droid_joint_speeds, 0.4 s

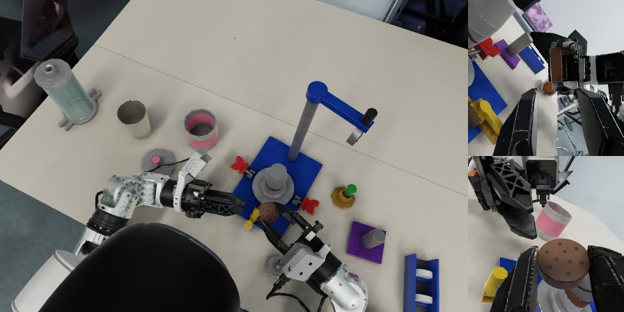R joints -20 -35 23 5 16 -35 44, 250 -15 111, 25 97 1, 83 -22 50, 34. L joints -14 18 14 -13 -47 67 -56, 236 42 100, 33 -94 7, -55 -13 83, 29. Camera 92 -37 697, 34 21 -92, 52 -85 0

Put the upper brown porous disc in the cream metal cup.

[0.00, 0.01, 0.00, 0.00, -0.01, 0.00, 0.00, 0.67, 0.00, 0.00, 0.00, 0.01, 0.00, 0.00, -0.01, 0.66]
